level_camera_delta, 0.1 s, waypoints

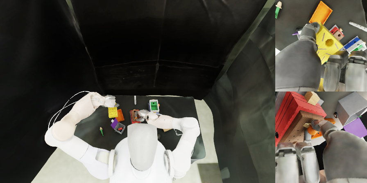R -22 1287 550, -49 87 -7, 13 0 -99, 11, tips -40 -87 195, -39 -105 194, -22 -78 97, -3 -80 91, 16 -85 80. L -222 1044 574, -8 87 48, 99 0 17, 64, tips -52 62 198, -52 141 199, -25 78 97, -3 80 93, 15 86 83. Camera 1352, -1 83 56, 100 1 0

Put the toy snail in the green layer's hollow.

R500496500500501500489 L500501500501500501456t500500500i500500500r500500500
